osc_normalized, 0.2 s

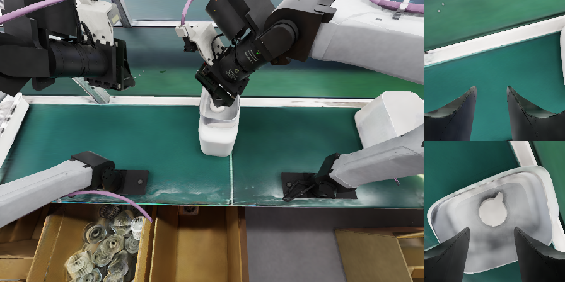R 199 -12 192, 25 49 -84, 89 -45 0, 52. L 227 232 215, 68 -18 -71, -25 -97 0, 36. Camera -87 2 567, 38 1 -92, 2 -100 -1

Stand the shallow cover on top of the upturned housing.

[-0.074, -0.114, 0.147, 0.098, -0.058, -0.003, -0.22, 0.000, 0.000, 0.000, 0.000, 0.000, 0.000, 0.17]
